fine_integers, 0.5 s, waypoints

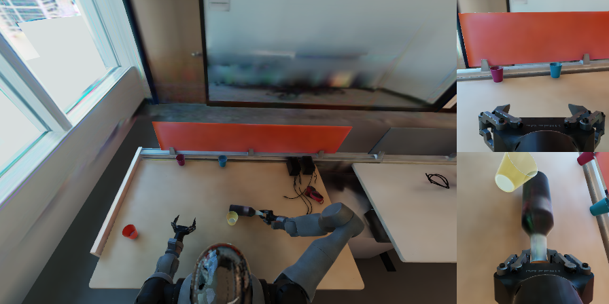R 495 -244 74, 58 49 -66, 77 -5 64, 28. L 421 225 176, 95 -13 -27, -14 -99 -2, 102. Camera -58 -3 1307, 67 -1 -74, 1 -100 3
49520,-24416,7397,18067,20741,12370,2843,42134,22540,17612,24427,-1855,18507,10180

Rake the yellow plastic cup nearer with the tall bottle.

43792,-23351,7305,18283,20655,12380,0,42134,22540,17612,24427,-1855,18507,10180
